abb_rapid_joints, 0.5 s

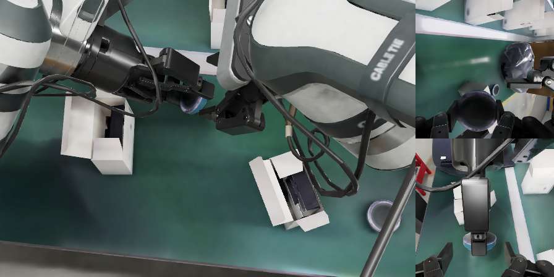R joints 56 -14 -25 -152 56 149 -105, 374 -1 227, 2 62 -79, 100 -4 0, 72. L joints 22 -5 -41 -151 -81 126 47, 375 21 193, -2 -79 -61, -2 -61 79, 54. Camera 122 -24 852, 28 3 -96, 11 -99 0
T_ROB_R: MoveAbsJ [55.9,-13.8,-25.4,-151.7,55.7,148.6,-105.0], vmax, fine, tool0;
T_ROB_R: g_MoveTo 72.0;
T_ROB_L: MoveAbsJ [22.3,-5.1,-40.6,-150.7,-81.0,126.3,47.2], vmax, fine, tool0;
T_ROB_L: g_MoveTo 53.6;

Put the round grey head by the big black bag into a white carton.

T_ROB_R: MoveAbsJ [58.3,-9.0,-25.6,-150.1,62.1,149.8,-109.6], vmax, fine, tool0;
T_ROB_R: g_MoveTo 71.8;
T_ROB_L: g_MoveTo 13.5;
